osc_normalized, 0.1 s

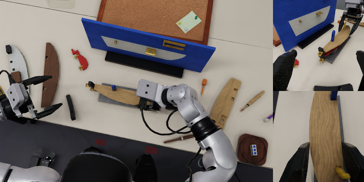R 295 -21 65, -1 72 -70, 100 0 -1, 43. L 244 216 160, 59 -78 -21, -80 -60 0, 81. Camera 82 -54 940, 26 5 -96, 20 -98 0

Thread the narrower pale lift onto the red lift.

[-0.002, -0.003, -0.009, 0.000, 0.000, 0.000, 1.00, 0.000, 0.000, 0.000, 0.000, 0.000, 0.000, -1.00]
